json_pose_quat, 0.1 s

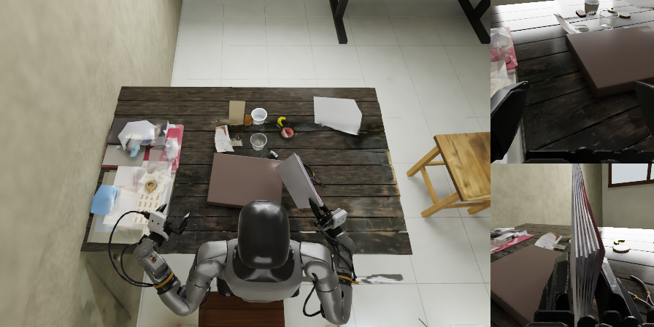R 212 -175 161, 85 52 9, 53 -84 -12, 16. L 163 281 152, 89 -36 -28, -36 -93 4, 82. Camera -144 48 1091, 46 1 -89, 3 -100 1
{"right": {"position": [0.212, -0.175, 0.161], "rotation": [0.244, -0.658, -0.142, -0.698], "gripper": 0.016}, "left": {"position": [0.163, 0.281, 0.152], "rotation": [0.126, 0.789, -0.137, 0.585], "gripper": 0.082}}

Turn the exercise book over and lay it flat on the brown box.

{"right": {"position": [0.234, -0.151, 0.169], "rotation": [0.169, -0.634, -0.217, -0.723], "gripper": 0.000}}
